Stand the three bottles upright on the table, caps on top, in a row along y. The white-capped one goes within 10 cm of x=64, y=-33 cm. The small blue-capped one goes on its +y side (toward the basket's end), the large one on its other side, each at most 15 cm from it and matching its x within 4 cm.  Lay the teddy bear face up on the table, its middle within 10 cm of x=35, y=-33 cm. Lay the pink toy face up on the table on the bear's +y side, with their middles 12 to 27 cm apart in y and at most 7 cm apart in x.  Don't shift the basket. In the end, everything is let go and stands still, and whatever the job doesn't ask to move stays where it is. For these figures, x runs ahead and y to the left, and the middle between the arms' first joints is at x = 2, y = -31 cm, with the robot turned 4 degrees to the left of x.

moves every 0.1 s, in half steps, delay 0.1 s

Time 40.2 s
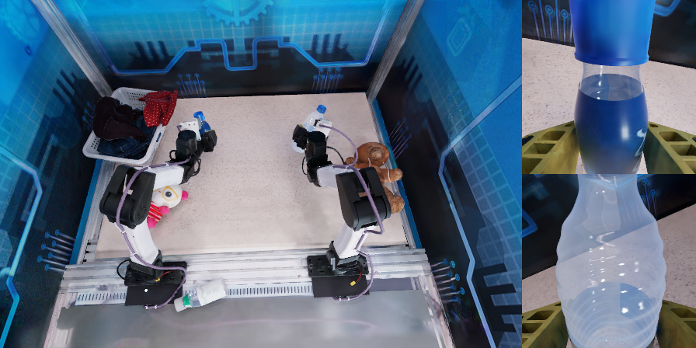C563 R539714411499530596594532491063 L446719412520534592596473489046

R443448592546480471500 L558468587549508513500
R443456588546478473500 L558474583549506513500
R444462585544478474500 L557478579549506513500
R444470581544480474500 L556486575549506511500
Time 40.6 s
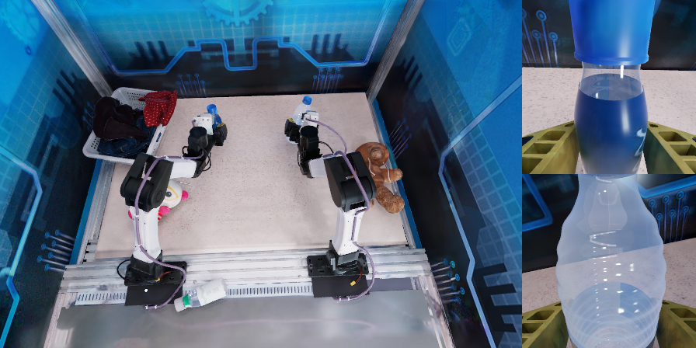C563 R531716423490521597598519506063 L455721423524522594596484479046

R445470575542480474500 L552488572547506512500
R457464557540486483500 L536480552540504507500
R467472543534488488500 L529484537535504504500
R478478535533492492500 L525488528533504500500
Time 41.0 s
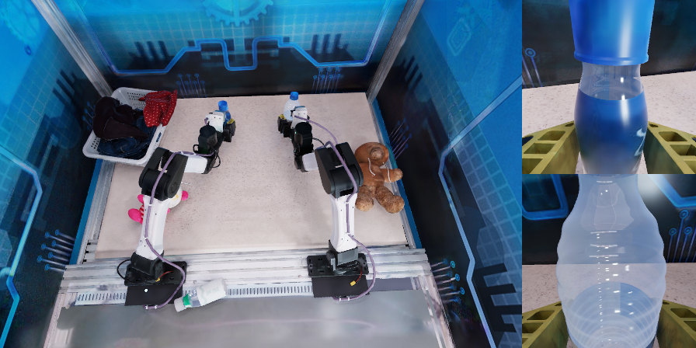C563 R525719430483515597598507517063 L461725432527514595596494474046

R480486534531494494500 L527498528530504499500
R485482527528498497500 L522500518524502498500
R491480520524500500500 L518500509520502496500
R495474515525500502500 L513494506519502494500
